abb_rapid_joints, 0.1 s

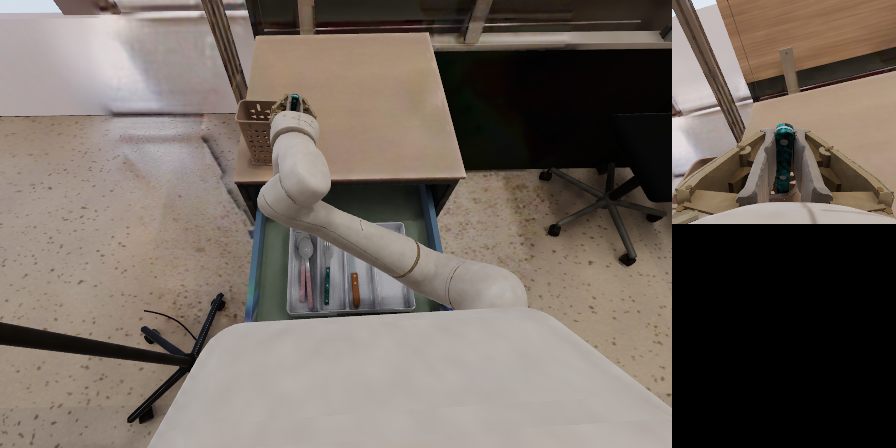R joints -17 60 129 73 -138 85 62, 716 87 985, 99 -1 -15, -4 -97 -23, 8. Camera 171 29 1454, 46 -3 -89, -6 -100 0
MoveAbsJ [-17.4,60.4,128.5,73.5,-138.5,84.8,62.5], vmax, fine, tool0;
g_MoveTo 8.3;

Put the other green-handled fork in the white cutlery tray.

MoveAbsJ [-16.0,57.7,131.6,68.4,-138.5,85.3,58.2], vmax, fine, tool0;
g_MoveTo 0.0;
